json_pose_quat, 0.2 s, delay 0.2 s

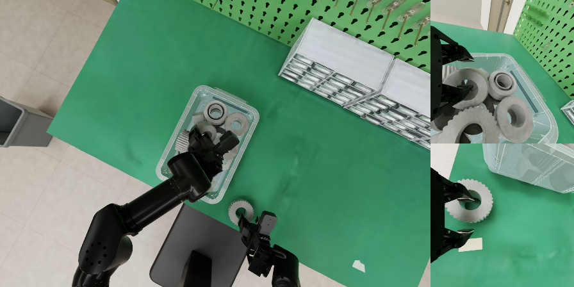R 407 -21 51, 32 17 -93, 15 -98 -13, 63. L 635 317 151, 56 45 -70, -13 -78 -61, 54. Camera 567 216 967, 7 3 -100, 43 -90 0
{"right": {"position": [0.407, -0.021, 0.051], "rotation": [0.075, -0.981, -0.065, -0.167], "gripper": 0.063}, "left": {"position": [0.635, 0.317, 0.151], "rotation": [0.292, -0.908, 0.152, -0.259], "gripper": 0.054}}

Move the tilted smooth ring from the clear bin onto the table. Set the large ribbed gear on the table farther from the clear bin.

{"right": {"position": [0.412, -0.020, 0.039], "rotation": [0.074, -0.981, -0.065, -0.168], "gripper": 0.059}, "left": {"position": [0.639, 0.319, 0.148], "rotation": [0.293, -0.908, 0.152, -0.260], "gripper": 0.051}}
